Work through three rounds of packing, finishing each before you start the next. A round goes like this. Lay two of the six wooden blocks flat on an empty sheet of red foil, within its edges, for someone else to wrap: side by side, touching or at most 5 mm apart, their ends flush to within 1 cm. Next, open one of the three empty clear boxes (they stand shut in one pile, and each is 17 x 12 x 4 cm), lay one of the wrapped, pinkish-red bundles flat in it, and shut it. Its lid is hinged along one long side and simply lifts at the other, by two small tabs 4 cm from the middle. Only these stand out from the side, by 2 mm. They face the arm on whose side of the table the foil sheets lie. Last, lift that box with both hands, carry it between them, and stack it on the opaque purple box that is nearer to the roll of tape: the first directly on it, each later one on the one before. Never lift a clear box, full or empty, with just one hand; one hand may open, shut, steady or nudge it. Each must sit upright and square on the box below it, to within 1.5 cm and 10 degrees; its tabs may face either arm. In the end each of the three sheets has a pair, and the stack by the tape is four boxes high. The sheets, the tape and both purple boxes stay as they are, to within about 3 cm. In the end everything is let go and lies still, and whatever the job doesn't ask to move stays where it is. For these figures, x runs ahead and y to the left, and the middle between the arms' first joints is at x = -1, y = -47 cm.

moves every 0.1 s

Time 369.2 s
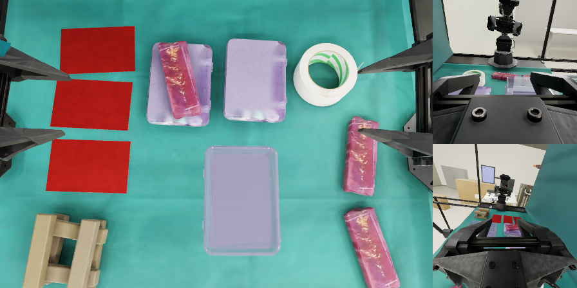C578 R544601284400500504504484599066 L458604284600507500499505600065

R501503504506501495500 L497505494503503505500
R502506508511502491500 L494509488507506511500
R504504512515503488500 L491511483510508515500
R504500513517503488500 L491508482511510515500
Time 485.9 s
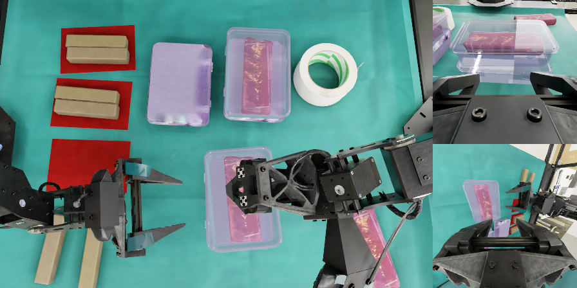C578 R513626260442582497419442494063 L489656258593535508491500600064

hold
hold
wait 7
R511511501501500500490 L503502500
R522520501500500500490 L506502500
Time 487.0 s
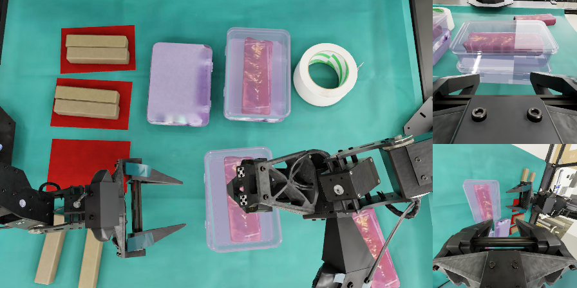C578 R514628261442582497419442494057 L490656258593535508492500600064

R531529503500500499477 L507505501
R534530501500499500482 L508505501
R533529500500498500489 L507506501500499501500
R533529500500498500481 L507506501
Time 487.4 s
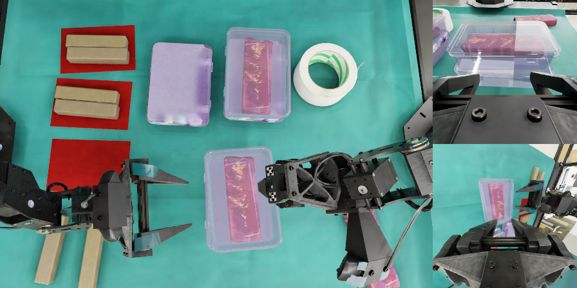C578 R524637262442581497419442494033 L492657258593535508491500600064

R534531501500499500482 L507506501
R532531501500499500490 L507506501
R521534499500498499488 L507505501
R512537499501498499488 L507506502
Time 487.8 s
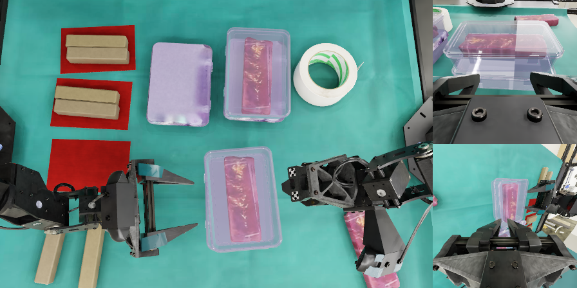C578 R531647262441581496419441495011 L495658258593535509491499600064

R507537498501498499494 L506506501
R506525498 L504505501
R503521498501497498494 L504504501
R500520498501499498494 L504504501
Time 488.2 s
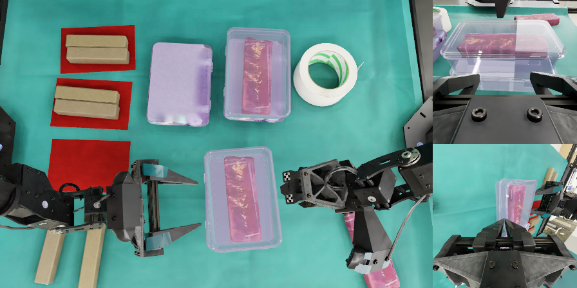C578 R531654262441581496420441493000 L496659258593535509491499600064

R500521499 L504504501
R499518500 L503504501
R500515499 L502504501
R502512500 L502503501499499501500
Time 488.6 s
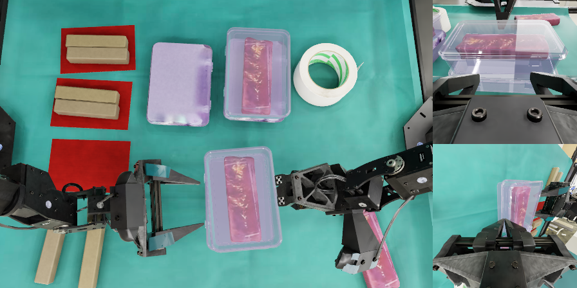C578 R529659261442581496419441493000 L497659258593535509491499600064

R500507501 L504502502
R498505500 L506502501
R497503500 L506502502
R496502500 L506502501
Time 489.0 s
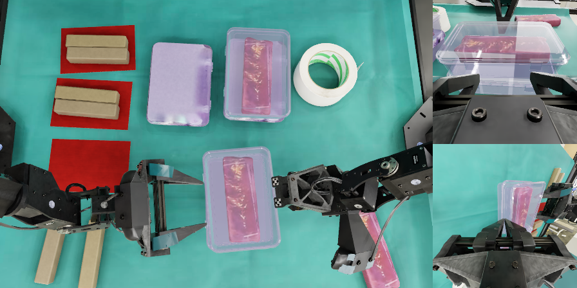C578 R528660261442582496419442492000 L498659258593536509491500600064

R496501500 L505502502
R495499501 L505501502
R496498501 L505501503
R496498501 L505500503
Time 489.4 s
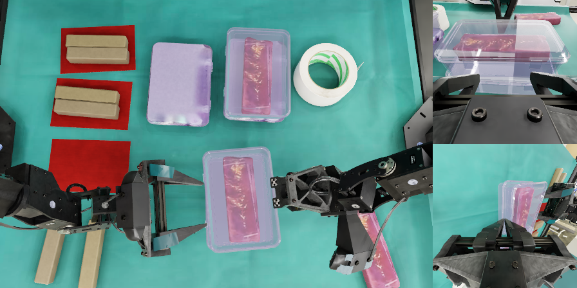C578 R528660261443582496418443492000 L498660258593536509491500600064

R497499501 L505499503
R496498501 L505500503
R496497500 L505500503
R496498501 L505500503
R496498501 L505499503
R496498501 L505500503
R496498501 L505500503
R496498501 L505500503
R496498501 L505499503
R496498501 L505499503
R496498500 L505499503
R496485503 L505485506
R498474506 L506472508501499498500
R497459509 L507455511500499497500
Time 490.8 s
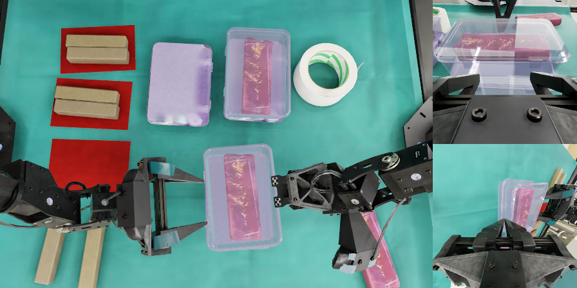C578 R529657262444583497418444490000 L499656259592537509491499600064

R497452509497502502500 L507447512499499497500
R497453516497503502500 L506450519499500497500
R498456522497503503500 L507453525499500496500
R499470531498505503500 L509467535500501496500
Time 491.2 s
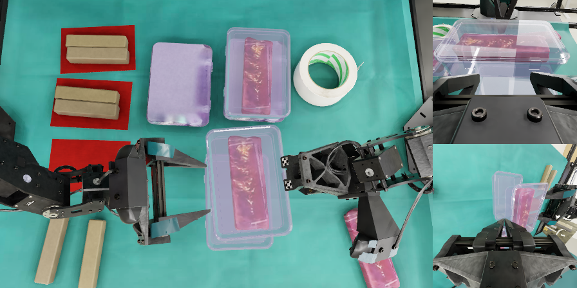C578 R530644268445583496417444491000 L500643264593537508491501600065

R500482537499505503500 L509479541501502496500
R499490531499504503500 L508487535501502497500
R499492532499504503500 L509489536501503497500
R500493533499504503500 L510490537501503496500
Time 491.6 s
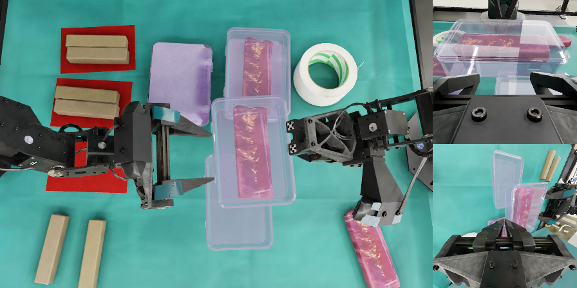C578 R532642279445584498417445494000 L502641277593536505494501600065

R500493530499504503500 L509489533501503496500
R500493531499505504500 L510489534501503496500
R500494532498505504500 L510491536501504496500
R500495528498504503500 L510492531501503497500
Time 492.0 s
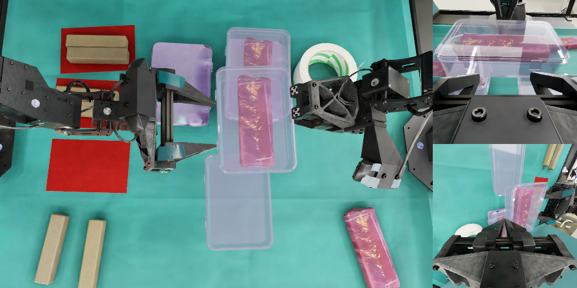C578 R533641291444583501417444497000 L503640290594535503497501600065

R502496529498505503500 L512491533502503497500
R503496530499504502500 L513492534501504497500
R503497527499504502500 L513492529501503496500
R502498524499504502500 L512494527501503496500
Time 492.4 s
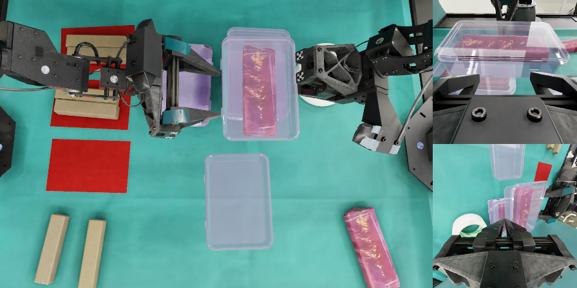C578 R535641302444583503417444501000 L505640301594534501499499600065

R501499520499502502500 L511495522500504497500
R500499519498502502500 L511495521500503497500
R500500517498503501500 L510495518500502497500
R498499508 L509495510500502498500
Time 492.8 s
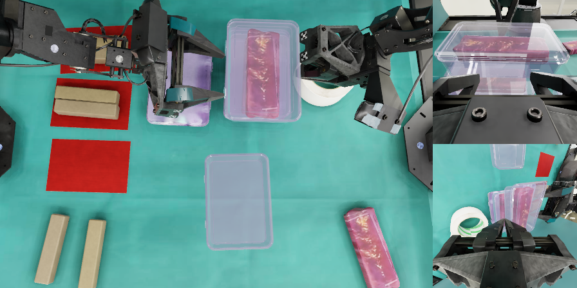C578 R537641309443582504418443503000 L506640309594533499502499600065

R497500506 L508498507
R497502505 L507500505
R497503506 L507500505
R497503506 L507499506
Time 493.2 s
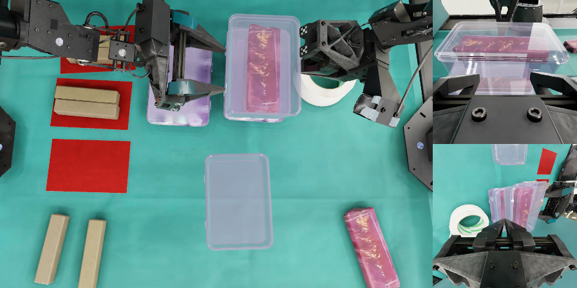C578 R537643312444582504418443503000 L507641312594533498503499600065

R497502507 L507500506499501497500
R497502506 L507499506499501497500
R496501505 L507498504499501497500
R496501502 L507497502
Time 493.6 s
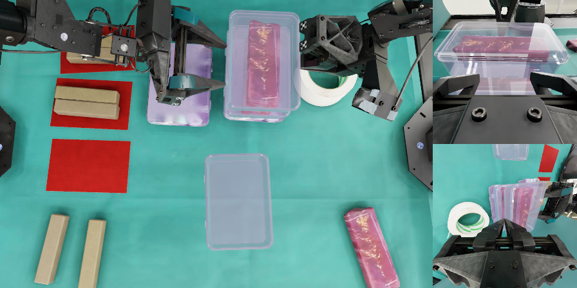C578 R538644314444582504418443503000 L507643314595532498503499600065

R496500500 L507495500
R496499498 L506495498
R496498499 L507494497
R496498498 L507494497
R496498498 L506494498
R496498498 L506495497
R496498498 L506495498
R496498498 L506494497
R496498497 L506494496
R496499497 L506494497
R496498497 L506495497
R496498497 L506494497
R495503498 L505499497
